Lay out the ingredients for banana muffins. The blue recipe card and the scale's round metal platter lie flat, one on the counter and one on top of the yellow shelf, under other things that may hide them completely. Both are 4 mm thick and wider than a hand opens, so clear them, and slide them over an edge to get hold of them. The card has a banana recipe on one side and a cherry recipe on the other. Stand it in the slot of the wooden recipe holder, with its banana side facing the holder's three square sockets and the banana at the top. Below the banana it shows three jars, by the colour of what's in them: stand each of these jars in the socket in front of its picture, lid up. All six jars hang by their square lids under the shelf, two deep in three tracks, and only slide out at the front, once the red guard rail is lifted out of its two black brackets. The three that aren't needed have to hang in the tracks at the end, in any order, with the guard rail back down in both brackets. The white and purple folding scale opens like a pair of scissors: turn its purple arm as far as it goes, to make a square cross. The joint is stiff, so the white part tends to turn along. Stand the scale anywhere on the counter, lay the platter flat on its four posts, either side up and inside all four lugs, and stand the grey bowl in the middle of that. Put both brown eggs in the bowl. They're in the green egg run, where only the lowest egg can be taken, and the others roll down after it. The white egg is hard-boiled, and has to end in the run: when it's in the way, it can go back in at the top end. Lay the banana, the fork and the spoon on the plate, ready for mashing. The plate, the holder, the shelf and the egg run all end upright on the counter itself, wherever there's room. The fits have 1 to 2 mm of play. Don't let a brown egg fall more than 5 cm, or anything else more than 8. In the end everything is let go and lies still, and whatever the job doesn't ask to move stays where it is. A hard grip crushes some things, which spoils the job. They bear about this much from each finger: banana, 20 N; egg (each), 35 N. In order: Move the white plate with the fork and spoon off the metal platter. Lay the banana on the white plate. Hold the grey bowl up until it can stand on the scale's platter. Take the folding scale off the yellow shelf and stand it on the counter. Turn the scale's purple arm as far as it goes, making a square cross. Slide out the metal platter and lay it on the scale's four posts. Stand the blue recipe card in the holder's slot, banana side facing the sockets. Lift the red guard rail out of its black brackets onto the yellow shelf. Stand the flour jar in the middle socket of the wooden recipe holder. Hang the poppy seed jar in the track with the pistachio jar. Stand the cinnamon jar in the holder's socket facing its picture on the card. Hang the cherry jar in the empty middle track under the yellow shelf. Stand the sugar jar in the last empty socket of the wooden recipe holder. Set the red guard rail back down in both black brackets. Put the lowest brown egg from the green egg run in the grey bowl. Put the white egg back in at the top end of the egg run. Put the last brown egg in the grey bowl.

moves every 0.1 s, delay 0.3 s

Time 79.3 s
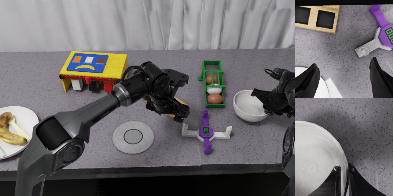C543 R602665410510590543584515448009 L517657398524591533585496448072

L458510521499475502505
L460518519497476503507
L462524518496476503505
L473519513497483503500
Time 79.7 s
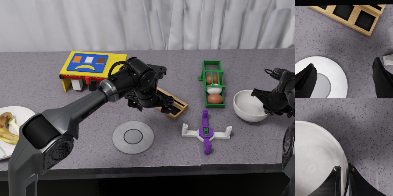C543 R602665410510590543584515448009 L504656404516592537596494473080

L478521511497486504500
L481524510497489505500
L482527509497489506500
L483527508497490506500
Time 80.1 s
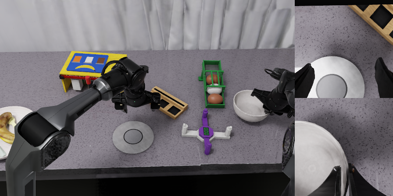C543 R602665410510590543584515448009 L493661408506593536600494498085

L486521508498492505500
L488518507498494504507
L490517507498495504507
L490518507498495504500
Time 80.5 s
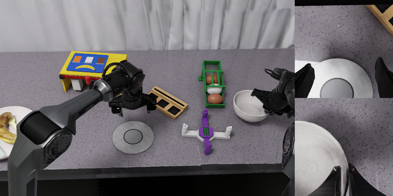C543 R602665410510590543584515448009 L489666409501594533600496509085

L490518506498496505500
L490517506498496504500
L490517505498496504500
L491515505499496504500
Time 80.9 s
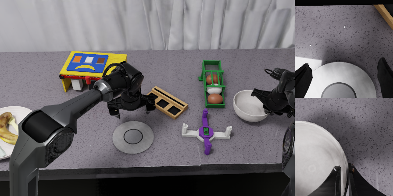C543 R602665410510590543584515448009 L488669410499595532599496513091

L493513503499498504500
L494511503499499505500
L494509503499499505500
L494509503499499505500
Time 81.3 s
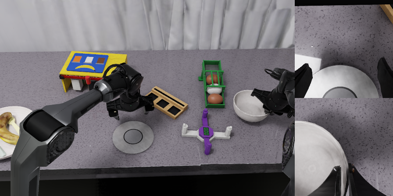C543 R602665410510590543584515448009 L487671411498595531598496517091

L494508503499499504500
L495505502499500504500
L496502501
L498500500
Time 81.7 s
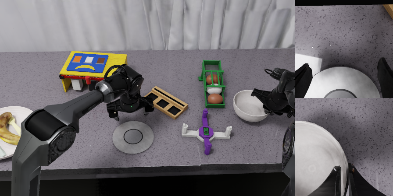C543 R602665410510590543584515448009 L486672411497595531598498518091

hold
hold
hold
hold
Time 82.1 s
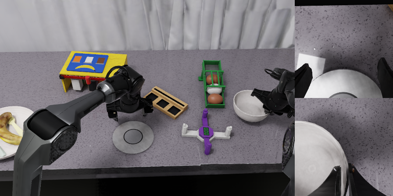C543 R602665410510590543584515448009 L485673412494595530598501518091

L500508500
L500517501501500499500
L502520500
L503519499
L503515499
L502514499
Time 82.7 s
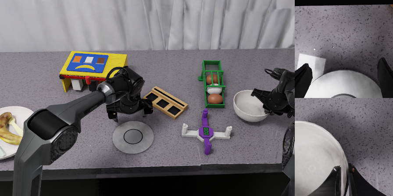C543 R602665410510590543584515448009 L485676412494595530598501517091

L502510499
L502507499
L502507495
L502507491
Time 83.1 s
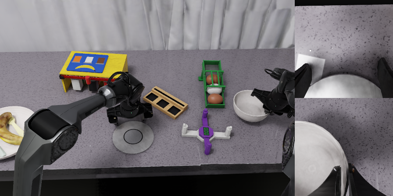C543 R602665410510590543584515448009 L485679412494595531598500518091

L504508485
L505509480
L507509474497500500500
L509510470497500500500
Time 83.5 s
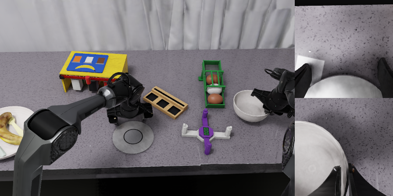C543 R602665410510590543584515448009 L485679412494595532598500518091

L510510468497500500500
L510511466497500501500
L510511466497500501500
L510511466497500501500
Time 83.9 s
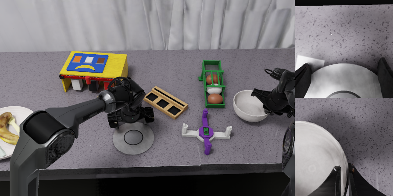C543 R602665410510590543584515448009 L486679406494594533598500518092

L509511466496500501500
L509512466496500501500
L508512466496500501500
L507511467496499502500
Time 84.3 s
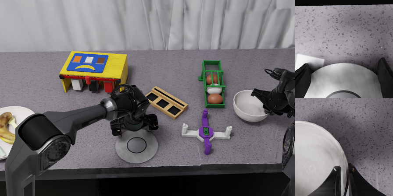C543 R602665410510590543584515448009 L490679398494594533598500517092

L505511471496499502500
L502512474496499502500
L500512480497499502500
L498511485497499502500
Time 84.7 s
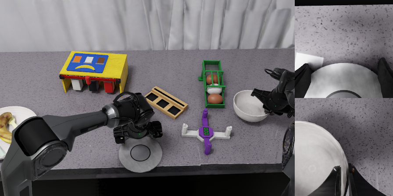C543 R602665410510590543584515448009 L493679391495594533599499517092

L496505492496499503500
L495499496496499503500
L496491499497500502500
L496484502497500502500
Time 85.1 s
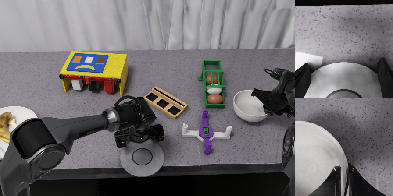C543 R602665410510590543584515448009 L493679388495594533598499518092

L497488501
L497494499
L498501497
L498502497
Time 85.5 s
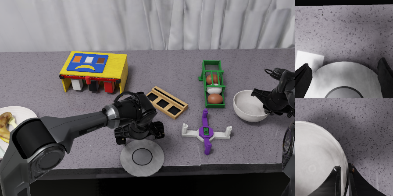C543 R602665410510590543584515448009 L493675389494595532598500518092

L499502498
L500502498
L500502499
L499502499
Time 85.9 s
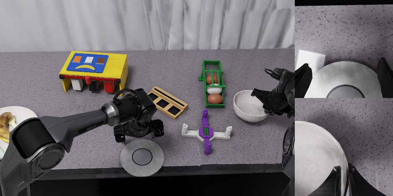C543 R602665410510590543584515448009 L493674389493595531598501518092

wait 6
L500495496500499494500
L500489493500498489500
L500488491500497485500
L502489492502497484500
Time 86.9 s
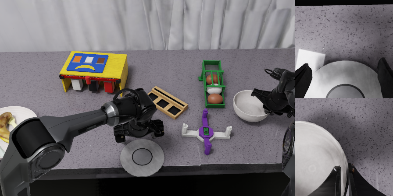C543 R602665410510590543584515448009 L492674388493595529598501518092

L503492492502497484500
L503493492501497484500
L503493493501496484500
L503492493502496484500
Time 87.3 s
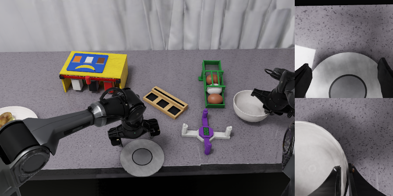C543 R602665410510590543584515448009 L491672385504596529597489522092

L503492494502496484500
L504492494502495484500
L503491492503493480500
L501489490504491476500
